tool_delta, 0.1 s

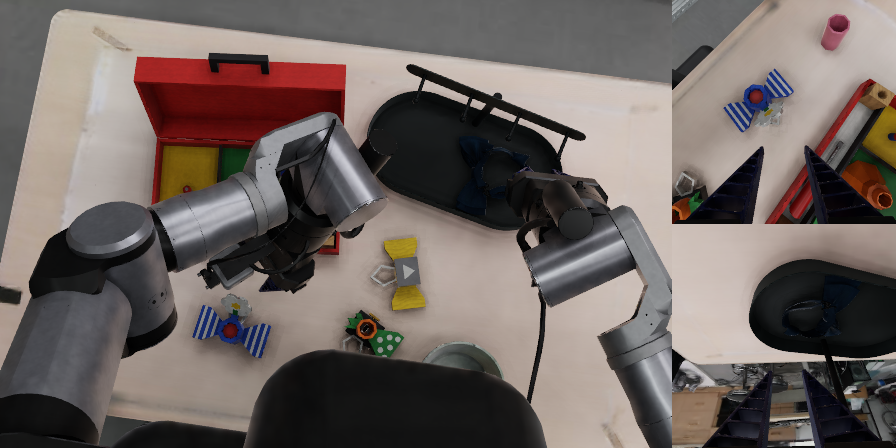R 278 1105 274, 5 89 46, -99 0 11, 33. L -112 1130 141, -43 84 -33, -58 2 82, 44. Camera 1222, 0 98 18, 100 0 0

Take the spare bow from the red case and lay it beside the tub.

R500500500500500500501 L490504496490500516498
